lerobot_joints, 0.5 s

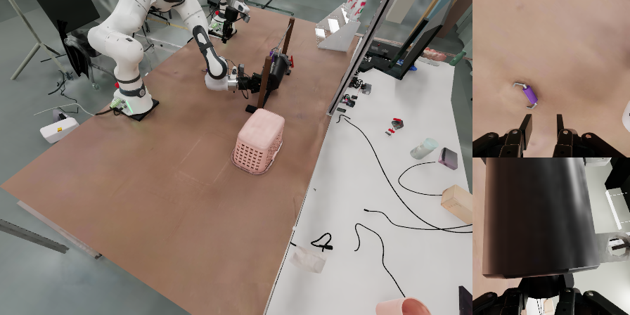R joints 89 58 -45 -120 -144 119 122, 592 -106 125, 91 42 5, 2 -16 99, 37. L joints -32 1 -28 -134 -26 141 -79, 237 31 217, -16 -29 -94, 63 -76 13, 32. Camera 861 -1149 871, -22 54 -81, 89 44 6
{"right_j1.pos": 89.4, "right_j2.pos": 57.6, "right_j3.pos": -45.0, "right_j4.pos": -120.2, "right_j5.pos": -144.2, "right_j6.pos": 118.6, "right_j7.pos": 121.7, "right_grip.pos": 43, "left_j1.pos": -32.2, "left_j2.pos": 0.8, "left_j3.pos": -28.2, "left_j4.pos": -133.7, "left_j5.pos": -25.6, "left_j6.pos": 141.1, "left_j7.pos": -78.9, "left_grip.pos": 37}

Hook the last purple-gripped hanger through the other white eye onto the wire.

{"right_j1.pos": 90.2, "right_j2.pos": 58.4, "right_j3.pos": -45.7, "right_j4.pos": -120.1, "right_j5.pos": -143.7, "right_j6.pos": 119.1, "right_j7.pos": 122.5, "right_grip.pos": 0, "left_j1.pos": -30.9, "left_j2.pos": 12.5, "left_j3.pos": -28.0, "left_j4.pos": -131.6, "left_j5.pos": -40.7, "left_j6.pos": 139.8, "left_j7.pos": -77.6, "left_grip.pos": 36}
